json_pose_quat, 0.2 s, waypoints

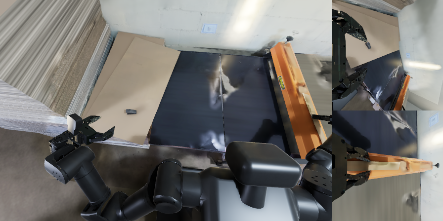R 495 -712 194, 57 -1 -82, -1 -100 0, 37. L 265 556 359, 73 -39 -57, -47 -88 1, 95. Camera 22 236 1054, 43 4 -90, 10 -99 0
{"right": {"position": [0.495, -0.712, 0.194], "rotation": [0.003, 0.955, -0.005, 0.296], "gripper": 0.037}, "left": {"position": [0.265, 0.556, 0.359], "rotation": [0.115, 0.860, -0.211, 0.450], "gripper": 0.095}}

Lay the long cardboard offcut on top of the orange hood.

{"right": {"position": [0.495, -0.712, 0.190], "rotation": [0.002, 0.955, -0.006, 0.296], "gripper": 0.014}}
